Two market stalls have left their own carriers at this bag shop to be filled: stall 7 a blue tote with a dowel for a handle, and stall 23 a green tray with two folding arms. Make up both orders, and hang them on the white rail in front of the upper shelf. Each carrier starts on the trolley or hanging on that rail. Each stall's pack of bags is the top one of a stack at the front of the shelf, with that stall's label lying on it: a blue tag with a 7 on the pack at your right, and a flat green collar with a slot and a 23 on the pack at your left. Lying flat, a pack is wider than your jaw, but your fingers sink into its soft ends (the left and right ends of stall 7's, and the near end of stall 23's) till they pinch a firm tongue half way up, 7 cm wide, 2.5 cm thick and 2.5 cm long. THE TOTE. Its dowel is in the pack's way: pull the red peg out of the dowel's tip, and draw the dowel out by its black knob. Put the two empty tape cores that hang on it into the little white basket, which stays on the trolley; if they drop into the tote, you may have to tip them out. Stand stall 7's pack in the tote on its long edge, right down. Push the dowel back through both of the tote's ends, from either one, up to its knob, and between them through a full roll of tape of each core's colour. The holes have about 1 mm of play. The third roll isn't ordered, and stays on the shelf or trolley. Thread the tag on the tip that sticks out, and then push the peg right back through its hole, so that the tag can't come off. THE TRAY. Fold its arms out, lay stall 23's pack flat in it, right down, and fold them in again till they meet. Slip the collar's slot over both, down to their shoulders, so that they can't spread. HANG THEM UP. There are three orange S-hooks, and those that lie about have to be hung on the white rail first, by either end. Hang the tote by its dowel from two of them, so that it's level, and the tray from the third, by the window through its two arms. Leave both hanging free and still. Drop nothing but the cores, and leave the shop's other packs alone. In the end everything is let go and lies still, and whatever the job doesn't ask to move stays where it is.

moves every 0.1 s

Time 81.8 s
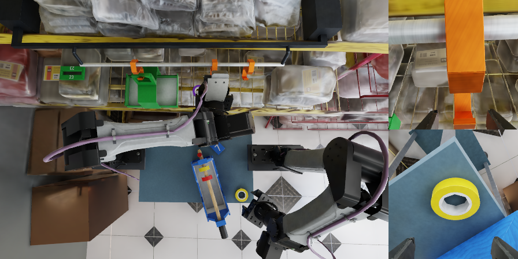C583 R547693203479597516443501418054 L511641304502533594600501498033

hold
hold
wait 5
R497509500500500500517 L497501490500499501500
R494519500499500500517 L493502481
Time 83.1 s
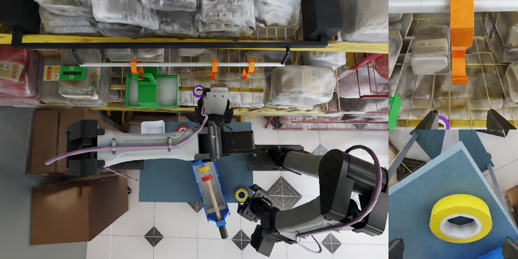C583 R546702205480597516443502418071 L512640293504536593600497497033

R493518498 L498504486503498504500
R494517500 L497503494503498504500
R496513500 L500501498503499503500
R497508500 L502500499504500503500
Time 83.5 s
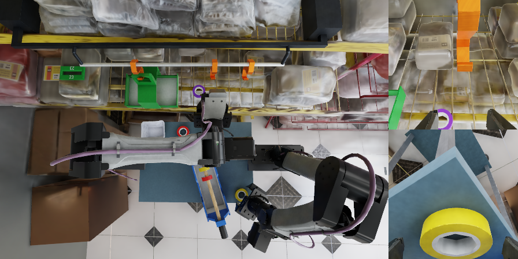C583 R545706205479597515443500418071 L510641291502536593600498499033

R497505500 L503499499504500503500
R498504501 L503500499504500503500
R499504503 L503500498503500503500
R499504504 L502500498
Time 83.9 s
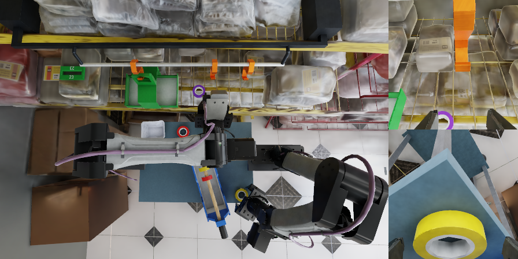C583 R545706204479597514443499418071 L511641291501534594600500499033

R500503504
R500502502
hold
hold
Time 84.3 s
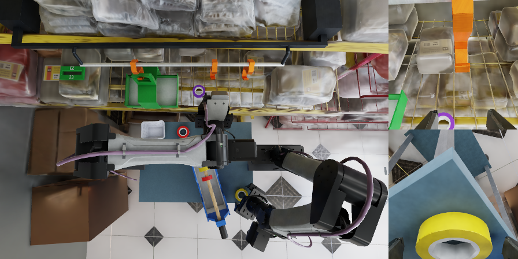C583 R545707205479597515443501418071 L511640291501533595600501499033

hold
hold
hold
R500499500500501500460
R500499500500501500460
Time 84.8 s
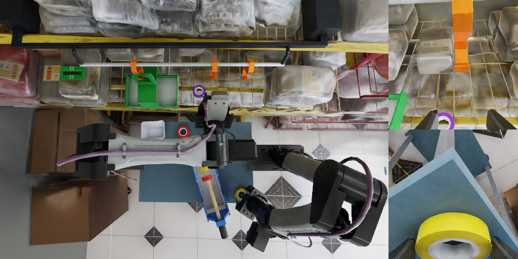C583 R545707205479597515443501418052 L511640291501533595600501499033

R500499500500501500460
R500499500500500500460
R500499500500500500460
R500499500500500500460
